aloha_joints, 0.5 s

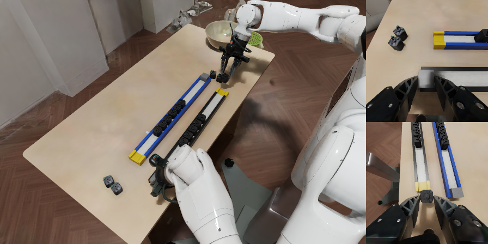R joints -31 -33 24 -67 13 5 77, 462 -297 86, 3 44 -90, 100 -5 0, 30. L joints 91 -36 -65 -116 -92 38 55, 395 270 34, 50 4 -87, 9 -100 0, 33. Camera 117 498 799, 37 -50 -78, -80 -60 0
[1.587, -0.626, -1.131, -2.024, -1.605, 0.663, 0.966, 0.39, -0.543, -0.573, 0.426, -1.164, 0.232, 0.084, 1.336, 0.36]

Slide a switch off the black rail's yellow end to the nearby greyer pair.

[1.587, -0.626, -1.131, -2.024, -1.605, 0.663, 0.966, 0.22, -0.553, -0.544, 0.467, -1.004, 0.287, 0.181, 1.275, 0.00]
